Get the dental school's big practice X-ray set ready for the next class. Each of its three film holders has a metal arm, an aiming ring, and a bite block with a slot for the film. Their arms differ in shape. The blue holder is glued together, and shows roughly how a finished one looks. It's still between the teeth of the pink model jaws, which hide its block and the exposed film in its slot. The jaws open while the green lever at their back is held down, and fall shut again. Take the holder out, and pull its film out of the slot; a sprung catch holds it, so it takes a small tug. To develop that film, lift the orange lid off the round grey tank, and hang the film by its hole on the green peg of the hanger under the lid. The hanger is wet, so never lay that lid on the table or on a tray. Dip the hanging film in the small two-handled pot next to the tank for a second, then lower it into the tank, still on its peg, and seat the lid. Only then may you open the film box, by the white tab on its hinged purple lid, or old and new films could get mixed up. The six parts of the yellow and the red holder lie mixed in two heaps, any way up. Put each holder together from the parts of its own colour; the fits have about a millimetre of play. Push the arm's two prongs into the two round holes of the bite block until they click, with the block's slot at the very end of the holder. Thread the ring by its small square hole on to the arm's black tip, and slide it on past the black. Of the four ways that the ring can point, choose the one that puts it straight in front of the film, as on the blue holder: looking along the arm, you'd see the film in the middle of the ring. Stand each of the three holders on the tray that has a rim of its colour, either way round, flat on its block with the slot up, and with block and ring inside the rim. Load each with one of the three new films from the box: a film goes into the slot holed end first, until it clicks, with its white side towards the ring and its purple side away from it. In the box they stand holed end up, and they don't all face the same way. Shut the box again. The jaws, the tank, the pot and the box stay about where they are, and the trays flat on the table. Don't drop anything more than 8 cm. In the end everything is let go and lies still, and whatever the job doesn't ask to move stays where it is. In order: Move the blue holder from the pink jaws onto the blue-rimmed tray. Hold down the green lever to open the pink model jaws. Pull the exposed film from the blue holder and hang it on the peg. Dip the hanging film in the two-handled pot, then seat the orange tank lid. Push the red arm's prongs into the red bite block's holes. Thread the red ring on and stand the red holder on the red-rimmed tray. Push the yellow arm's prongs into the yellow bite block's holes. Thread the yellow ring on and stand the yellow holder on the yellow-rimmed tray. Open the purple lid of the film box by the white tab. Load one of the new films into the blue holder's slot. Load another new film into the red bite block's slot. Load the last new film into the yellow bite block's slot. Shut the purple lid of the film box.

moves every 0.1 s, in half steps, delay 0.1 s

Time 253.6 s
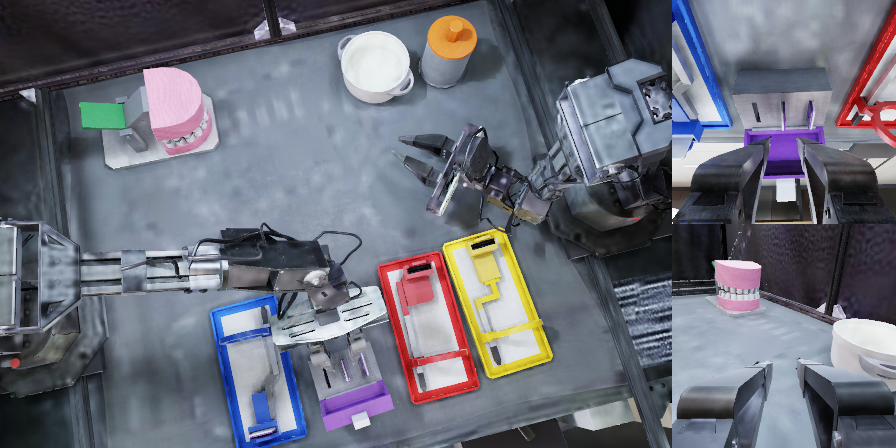C576 R524704332412510547454507412017 L501703244517588455405503470021

L497514499497496503500
L497508497
L495504498
L497504497
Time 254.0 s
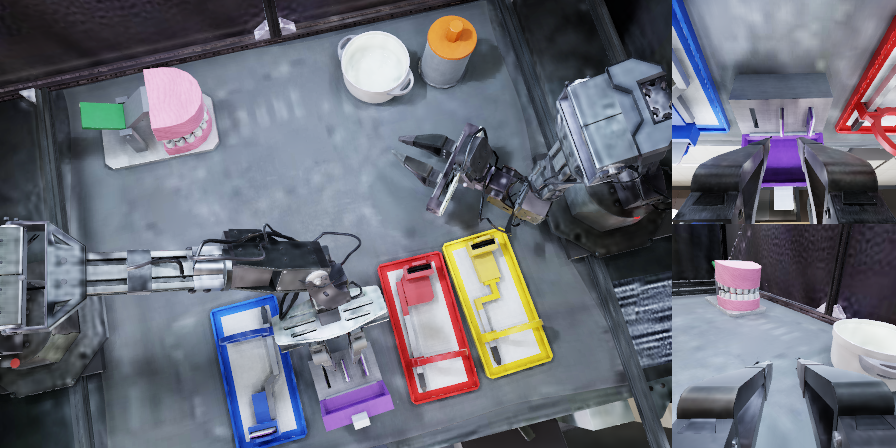C576 R524704332412510547454507412017 L502704244517588455405502469021

L497504497
L497502497
L497502497
L497502497
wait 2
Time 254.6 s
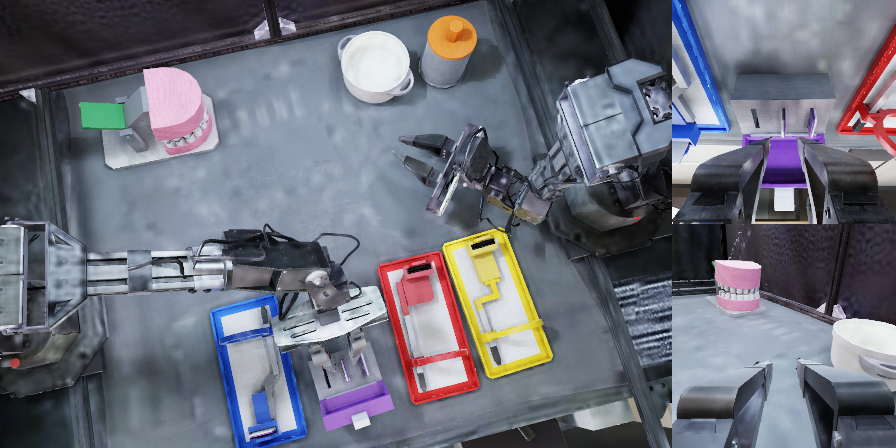C576 R524704332412510547454507412017 L501704244516588455405501468021

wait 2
L501512493
L505522487
L506528484
L505526482
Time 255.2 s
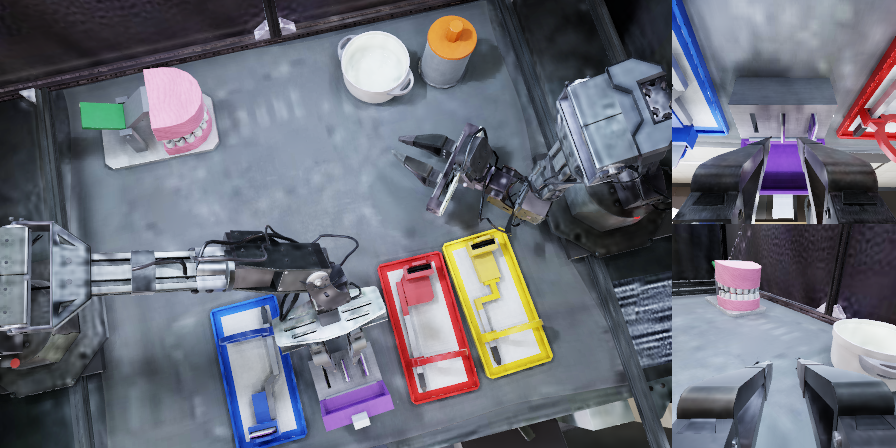C576 R524704332412510547454507412017 L502707244516588455406500466021

L502522481
L502518481
L502510486
L499504489
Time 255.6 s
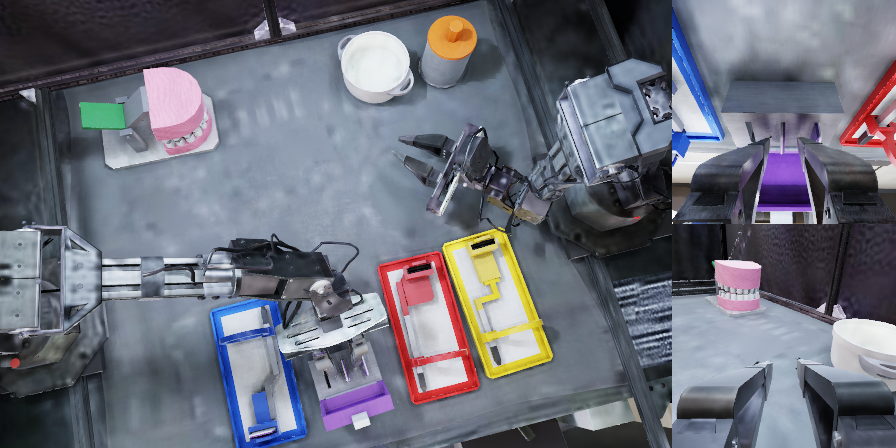C576 R524704332412510547454507412017 L502711242516588455406500466021

L499502494
L499500494
L501500493
L501500493
L499500494499504498478
L501500497499502498478
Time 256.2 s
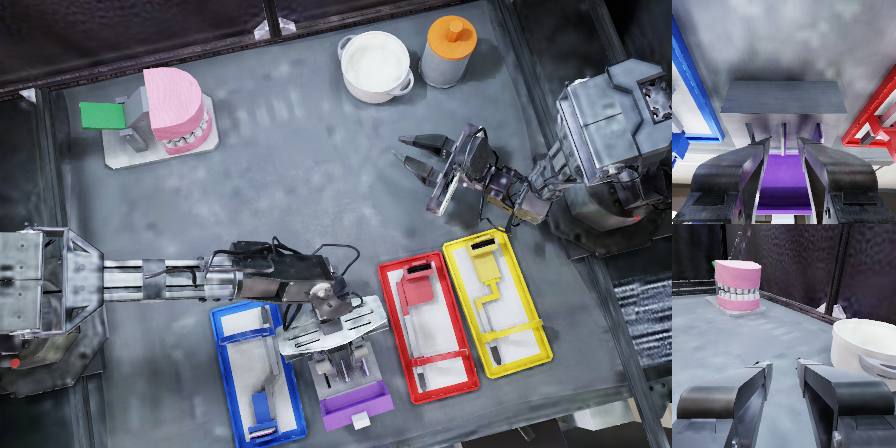C576 R524704332412510547454507412017 L502711241516588454405501467010

L500500500500500500490
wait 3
L502494499
L502488499
L504482498
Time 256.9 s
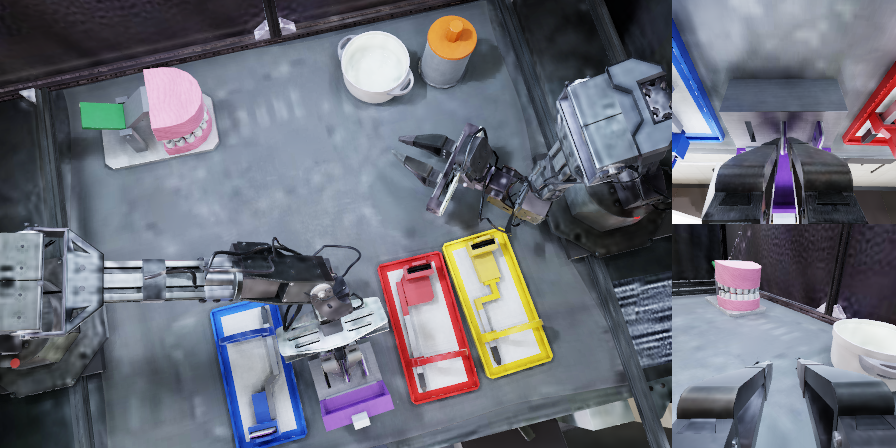C576 R524704332412510547454507412017 L502711241516587454405501467002

L504476500
L508470498
L510466498
L510464498
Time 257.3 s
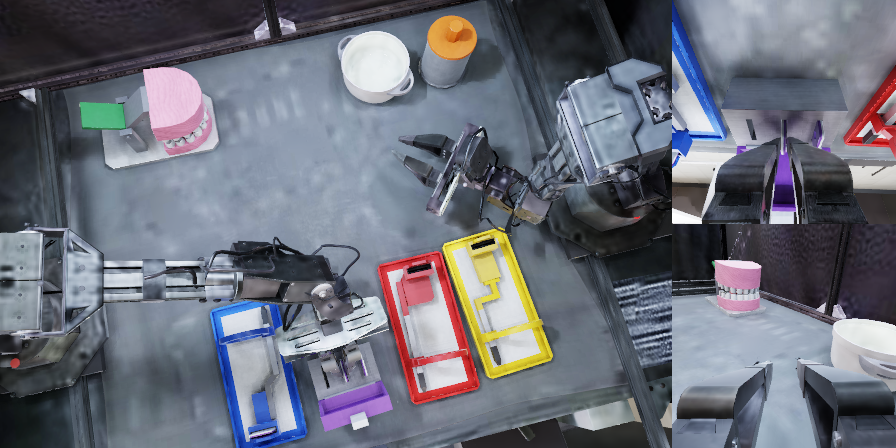C576 R524704332412510547454507412017 L502710241515588454405499467002

L510462498
L513458499
L514458498
L513450499499500494499
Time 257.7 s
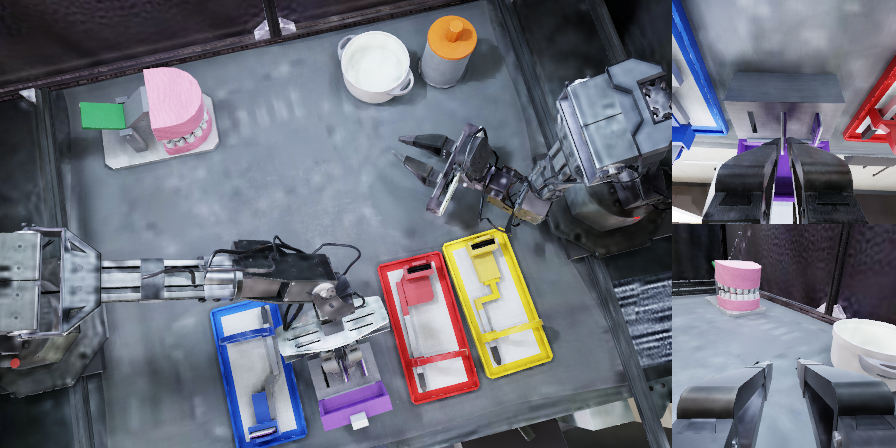C576 R524704332412510547454507412017 L502708241514588454405498468002

L511444499499500494499
L512452501501500493499
L511462499499498494499
L512470501499498494499
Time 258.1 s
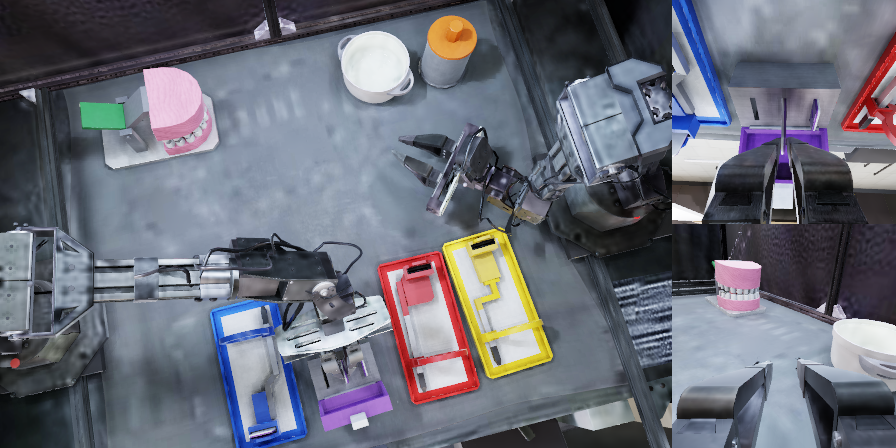C576 R524704332412510547454507412017 L502704241514588454405498468002

L511472499499498494499
L511474499
L511474499
L511478499
